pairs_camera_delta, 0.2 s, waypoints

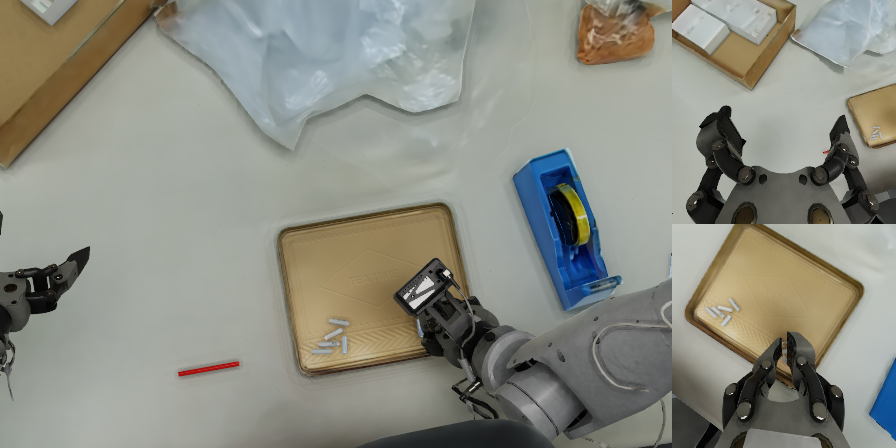R 118 110 1157, -47 -28 84, 74 -65 19, 6. L -336 20 962, 9 -64 77, 99 12 -2, 121. Camera 1201, 0 -24 -97

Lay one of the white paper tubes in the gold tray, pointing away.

R: position x=+0 y=+0 z=-1 rotation rx=-0.1 ry=+0.2 rz=-0.1 grip=-6
